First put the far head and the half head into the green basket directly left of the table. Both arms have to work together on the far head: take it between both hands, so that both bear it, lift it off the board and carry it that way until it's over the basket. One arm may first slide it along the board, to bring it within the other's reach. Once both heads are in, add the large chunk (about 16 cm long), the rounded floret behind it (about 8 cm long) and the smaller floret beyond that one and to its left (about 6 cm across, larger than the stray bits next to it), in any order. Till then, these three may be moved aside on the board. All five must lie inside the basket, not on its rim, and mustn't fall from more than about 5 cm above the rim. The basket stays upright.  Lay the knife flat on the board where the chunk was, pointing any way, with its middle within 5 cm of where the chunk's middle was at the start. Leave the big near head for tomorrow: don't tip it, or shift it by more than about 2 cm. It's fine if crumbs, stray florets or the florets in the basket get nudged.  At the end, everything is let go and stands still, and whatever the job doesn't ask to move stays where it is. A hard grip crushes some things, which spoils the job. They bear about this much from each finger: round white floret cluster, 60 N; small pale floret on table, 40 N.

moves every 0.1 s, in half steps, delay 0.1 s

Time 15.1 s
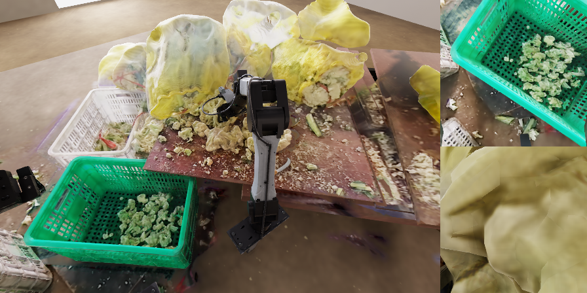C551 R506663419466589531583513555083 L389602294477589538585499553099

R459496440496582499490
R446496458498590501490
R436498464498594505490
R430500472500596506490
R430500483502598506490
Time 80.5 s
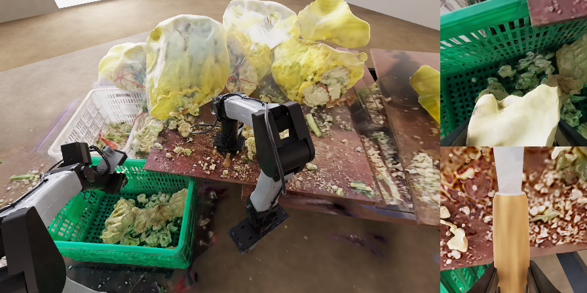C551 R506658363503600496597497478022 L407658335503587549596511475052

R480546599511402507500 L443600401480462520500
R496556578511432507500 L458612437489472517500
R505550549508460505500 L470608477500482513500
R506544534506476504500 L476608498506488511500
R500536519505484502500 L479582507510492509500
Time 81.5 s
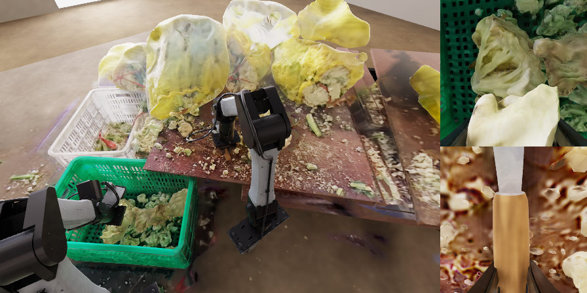C551 R505673379500600501596499527022 L399690320484592536597521491052

L497500491
L498502488
R500502500498498501533 L498500490500496500538
R498502501498498501533 L499496496500498500538
R497500499499500503519 L497494499500498500522
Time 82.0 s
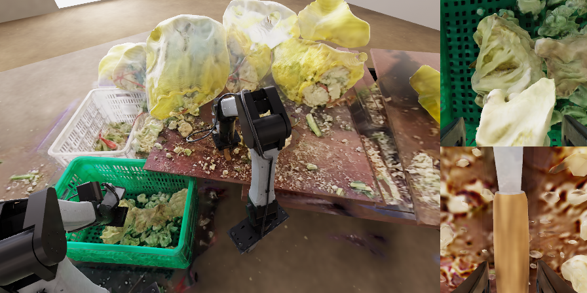C551 R505673379500600502596499528044 L399691319483592536598521493078

L499494498
L500494500
L500496500
L502496499
hold
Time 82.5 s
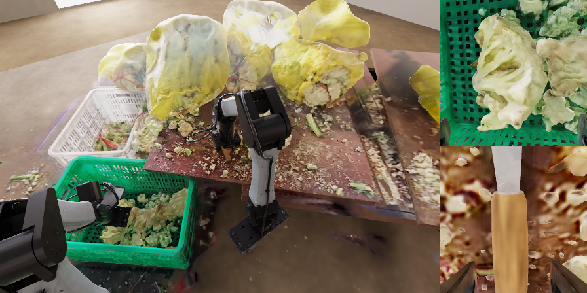C551 R505673379500600502596500529054 L398691319483591537598521494089

hold
hold
hold
hold
hold
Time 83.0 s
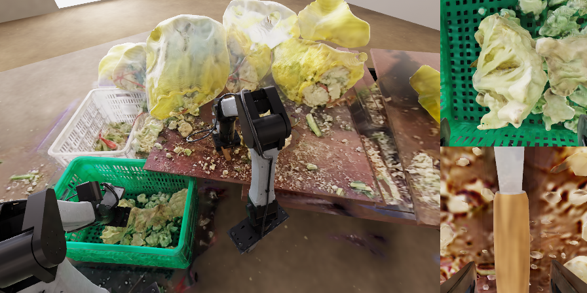C551 R505673379500600501596500529054 L399690319483592536598521494089

hold
R501478502 L502482495
R500456500 L506462487
R501408502 L508422482
R501366502 L513394476
R484358504516500503500 L511372477
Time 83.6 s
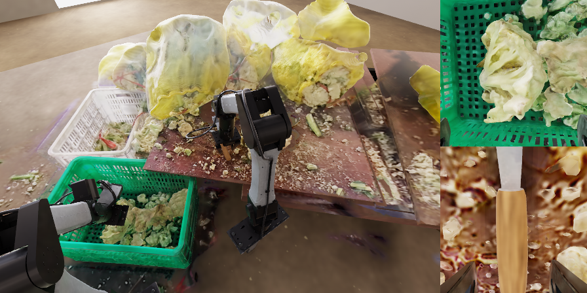C551 R505667380500600501596500528054 L399682318482590539597522494089

R469372496525502506500 L507358483495502498500
R451432494537504508510 L490358472497500492500
R429476504549504512510 L480366450498500488500
R418506521559508517512 L457396416506500481500
R415510541569512520507 L447418400512504474500
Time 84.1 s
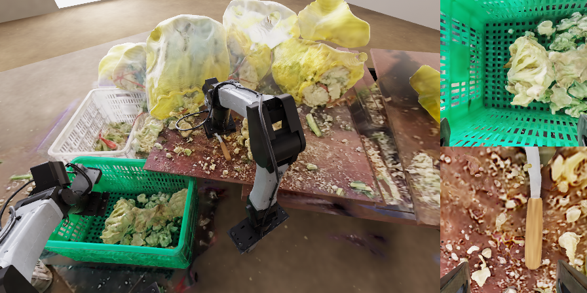C551 R496652379493598520595500530065 L394651314479588544597523500089

R406496564579514525510 L438440393521508471507
R401484574587516528507 L437446402531514469507
R395480585587516530509 L445450420537518474507
R387478594588516532506 L452450437541522477500
R384486608574516528505 L472462463536526481500
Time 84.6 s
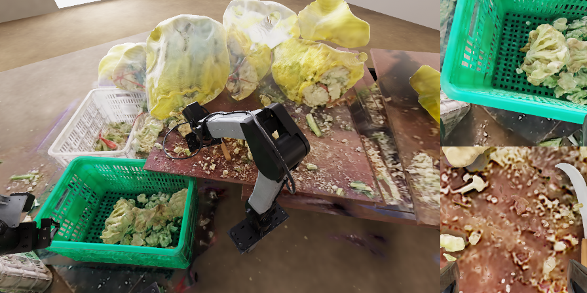C551 R479660382485583554595498530080 L374639289486583553599508514097

R387502611558516524500 L485470482531524485500
R410494598542514521500 L505478502522522490500
R425474587533512520500 L511484513517518494500
R450456561528510518500 L512488517513514495500
R467458539520508514500 L505492515511510496500
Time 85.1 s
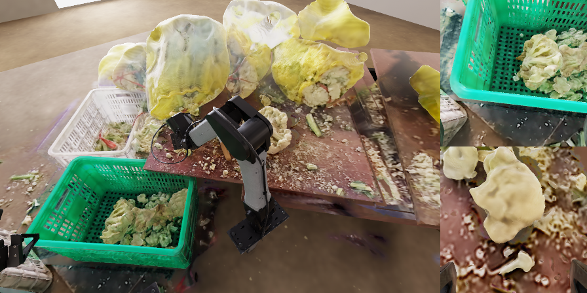C551 R463667396482568571596498526083 L370635283494578563600501508097

R484472521514506510500 L503492514509508497500
R488480515511506507500 L500494513509508497500
R488480515511506507500 L500494511508506497500
R488480515511504507500 L500496506506504498500
R490484512508504505500 L501498502
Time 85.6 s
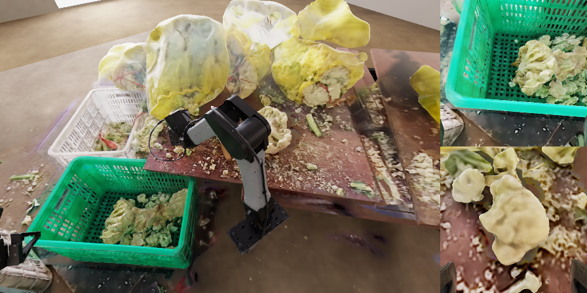C551 R461665399482564574597499524083 L370635285498575566600499504097

R493488509506502504500
R495494504
hold
hold
hold
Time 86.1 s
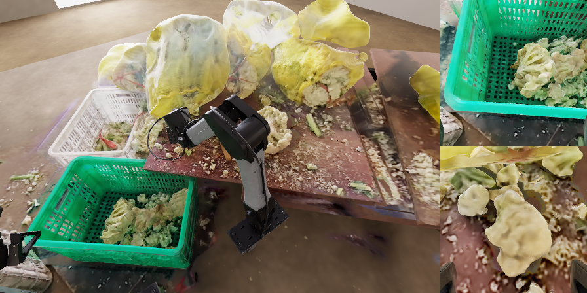C551 R460663400481561577597501523083 L371635285499574567600499504097

hold
R500510513500496500500
R499520528500490500500
R494534547499490498500
R488540560500490500500
R484532555500492500500
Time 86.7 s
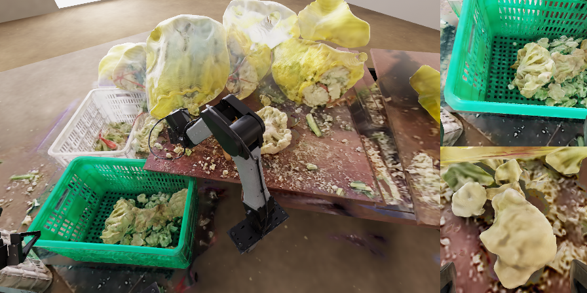C551 R459668404481562576597500524083 L371635285499574567600499504098

R483524540501492502500
R484512527501492502500
R489510523501492502500
R495506515501494502500
R499504509
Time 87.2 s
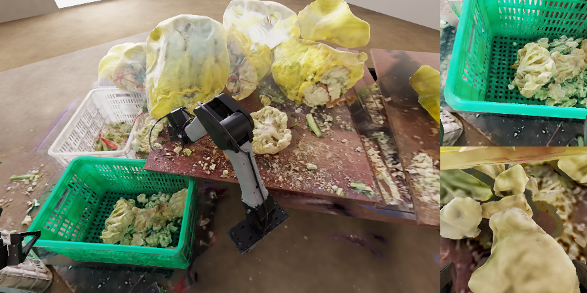C551 R456672411479561576597501526083 L371635285499574567600499504098

R499500504
hold
hold
hold
R501500502499498498495
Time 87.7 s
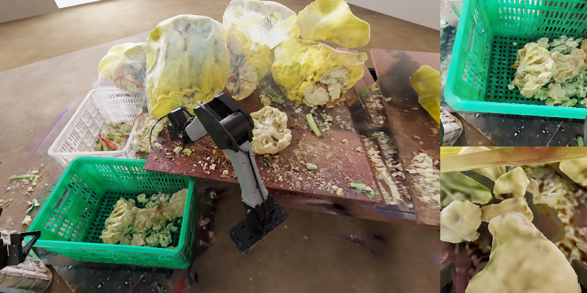C551 R456673412478561576596501527083 L371635285499574567600499504098

R500500500499498498495
R498500501500498500492
R499502498500500500492
R499502498500500500492
R499502498500500500492
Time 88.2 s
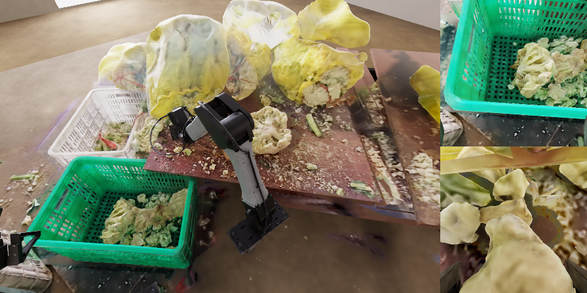C551 R457672412477561576596501528072 L371635285499574567600499504098

R500502500500500500492
R500502500500500500492
R499502498500500500492
R500500500500500500492
R500500500500500500492
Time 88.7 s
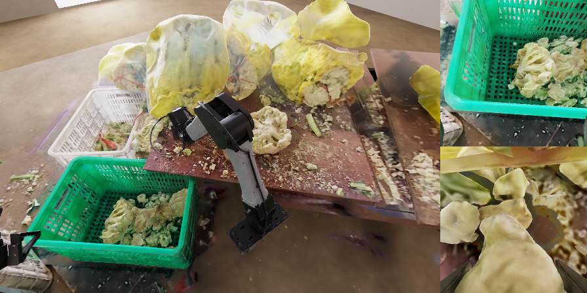C551 R457673412477561576596501528058 L371635285499574567600499504098

R500500500500500500492
R500500500500500500495
R500500500500500500495
R500500500500500500506
hold
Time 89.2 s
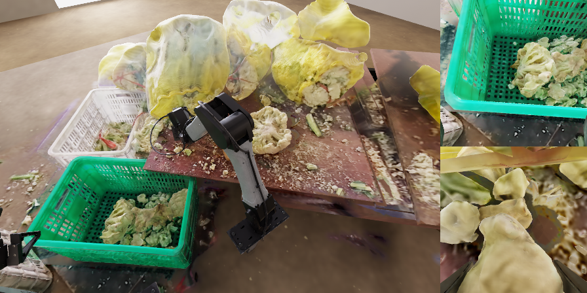C551 R457673412477561576596501528056 L371635285498574567600499504098

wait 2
R499484492
R498468482
R493448458
R489428434
R481424401
R481432382
R486452367497504499500
R492468360494502496500
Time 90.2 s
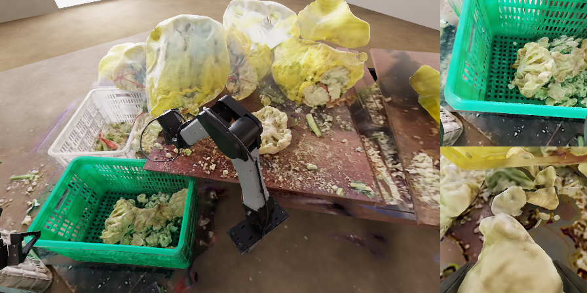C551 R450663396473561574594501533056 L371635285498574567600499504098

R493474356488488490500
R493476352483474487500
R494482349476460481500
R492492343471450479500
R489500336466442476500
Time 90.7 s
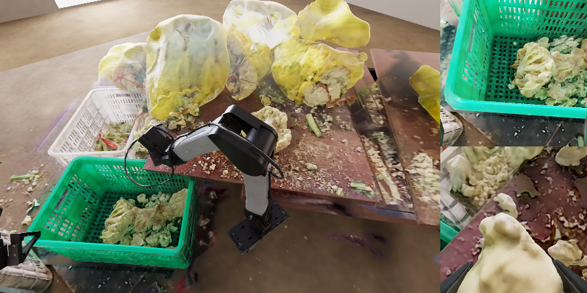C551 R443658368463569563587500550056 L371635285498575567600499504098

R490506331464436472500
R487504330464432472500
R482496332465432474500
R482518345467436480500
R487550358470442481500
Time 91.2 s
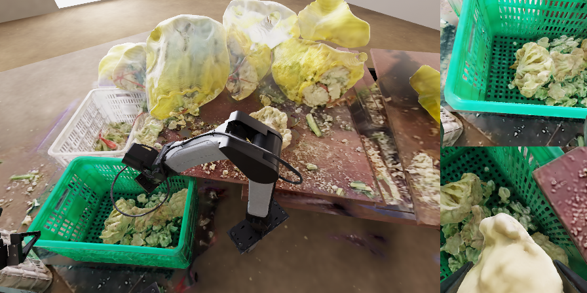C551 R436660336455584529559504581056 L371635285498575567600499504098

R501600397476458481500
R508630429483470483500
R510632462490484491500
R503622480496490499500
R491586488498494507500
